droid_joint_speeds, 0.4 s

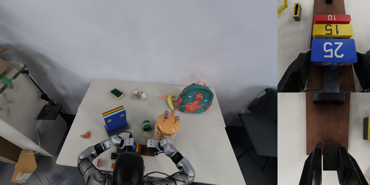R joints -47 -64 39 -13 13 36 67, 254 -134 31, 1 42 -91, 100 -1 0, 14. L joints -57 50 -56 -4 -34 22 -45, 255 -4 28, -1 -77 -63, -100 2 0, 55. Camera -78 -38 1030, 64 3 -77, 8 -100 3

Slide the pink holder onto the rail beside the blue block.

[0.00, 0.00, 0.00, 0.00, 0.00, 0.00, 0.00, 1.00, 0.05, 0.34, 0.12, -0.17, -0.11, -0.05, -0.14, 0.33]
